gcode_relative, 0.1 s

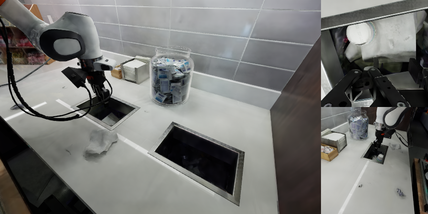R 500 -71 35, 0 1 -100, 17 99 1, 50. Camera 231 -575 399, 67 44 -60, 57 -82 3

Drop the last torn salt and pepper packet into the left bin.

G91 G1 X-0.1 Y0.2 Z0.7 A0.0 B0.0 C0.0 S49.7
